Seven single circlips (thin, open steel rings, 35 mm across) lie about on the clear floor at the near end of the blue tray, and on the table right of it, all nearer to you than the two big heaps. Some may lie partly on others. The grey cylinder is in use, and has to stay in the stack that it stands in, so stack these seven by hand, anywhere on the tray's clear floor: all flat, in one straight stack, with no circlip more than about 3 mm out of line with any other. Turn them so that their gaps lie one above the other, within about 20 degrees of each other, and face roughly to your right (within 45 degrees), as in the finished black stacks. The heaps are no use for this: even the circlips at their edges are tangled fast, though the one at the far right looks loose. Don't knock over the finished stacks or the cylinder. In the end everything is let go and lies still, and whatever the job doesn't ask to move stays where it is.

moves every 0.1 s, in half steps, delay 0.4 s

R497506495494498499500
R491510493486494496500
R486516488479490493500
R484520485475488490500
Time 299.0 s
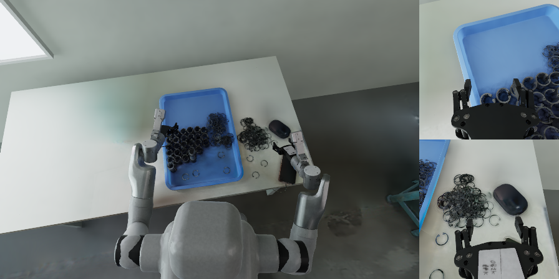C567 R586768363481555581597497525070e587761238 L450772390514559580599499483070e429762266

R481530481475488490500
R477534476475488490500
R474538474473488490500
R475534476473488488500
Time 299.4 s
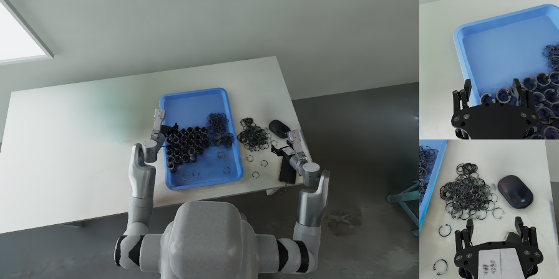C567 R583772360479567571595498530070e593757240 L450772390514559580599499483070e429762266

R481532477472490486500e635356541
R488538470464490481500e623348559
R495546463461490478500e600350574
R506544462461490476500e571362579
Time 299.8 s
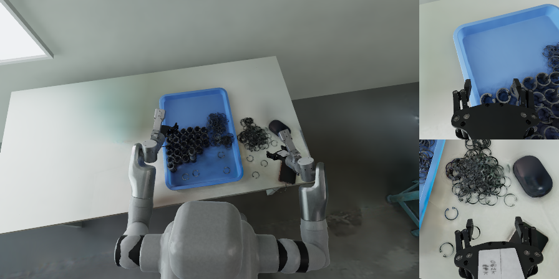C567 R577778356476578558592499539070e604749245 L450772390514559580599499483070e429762266

R517526478474494482500e540406555
R515512492482494485500
R501512494482494487500
R498506498487494490500
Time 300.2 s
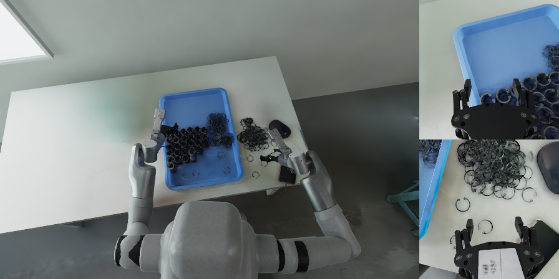C567 R572785351479590539589501546070e619730254 L450772390514559580599499483070e429762266

R502502502489494490500
R499506496485494490500
R500504500485494490500
R500500502484492487500
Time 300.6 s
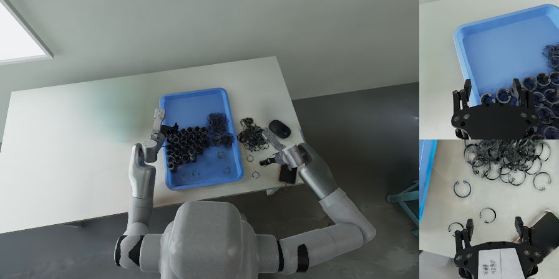C567 R572788348485595528587500549070e623718264 L450772390514559580599499483070e429762266

R498502500480490485500
R499498504478488483500
R501496506478488483500
R507494509490494488500
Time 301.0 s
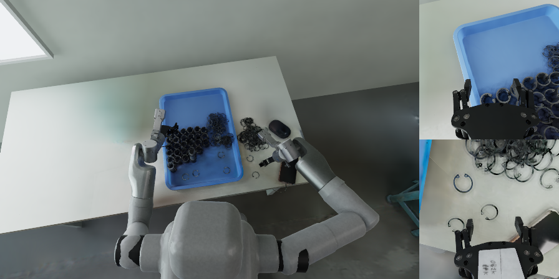C567 R572791346490599514584501554070e620706275 L450772390514559580599499483070e429762266

R507494509
R504500503
hold
hold
